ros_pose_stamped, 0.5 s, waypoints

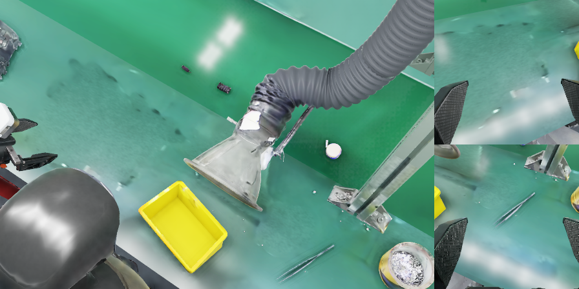R 174 -275 174, 77 30 -56, 38 -93 2, 82. L 163 278 164, 75 -32 -58, -35 -93 7, 82. Camera 14 -213 964, 36 24 -90, 55 -83 0
right_pose: {position: {x: 0.1737, y: -0.2751, z: 0.1737}, orientation: {x: -0.867, y: -0.174, z: -0.459, w: 0.083}}
right_gripper: {position: 0.0822}
left_pose: {position: {x: 0.1627, y: 0.2784, z: 0.1637}, orientation: {x: 0.878, y: -0.142, z: 0.444, w: 0.111}}
left_gripper: {position: 0.0822}

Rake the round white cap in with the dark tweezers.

right_pose: {position: {x: 0.2057, y: -0.2847, z: 0.1400}, orientation: {x: -0.866, y: -0.136, z: -0.481, w: 0.035}}
